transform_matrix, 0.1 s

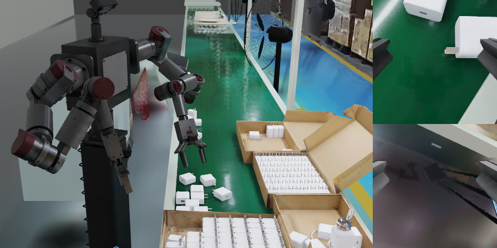R 312 -473 157, 28 -1 -96, 63 -75 20, 82. L 393 -13 50, 38 -32 -87, -58 -81 4, 82. Camera 941 -1613 857, -32 88 -34, 94 35 0
right matrix: 0.720 0.633 0.283 0.312 0.663 -0.749 -0.011 -0.473 0.204 0.196 -0.959 0.157; gripper: 0.082
left matrix: 0.720 -0.582 0.379 0.393 -0.489 -0.812 -0.317 -0.013 0.493 0.043 -0.869 0.050; gripper: 0.082

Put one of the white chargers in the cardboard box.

right matrix: 0.721 0.633 0.284 0.312 0.663 -0.749 -0.012 -0.473 0.205 0.197 -0.959 0.157
left matrix: 0.614 -0.672 0.414 0.375 -0.551 -0.741 -0.384 -0.064 0.565 0.008 -0.825 0.054
